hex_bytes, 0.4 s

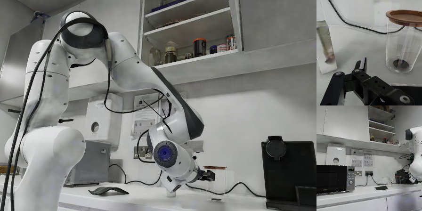R 160 44 892, 42 22 88, 91 -1 -42, 88. Camera 130, -1 -27 96, 100 -4 0

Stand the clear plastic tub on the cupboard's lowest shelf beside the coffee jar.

7F68F87DF79F7CA80E019
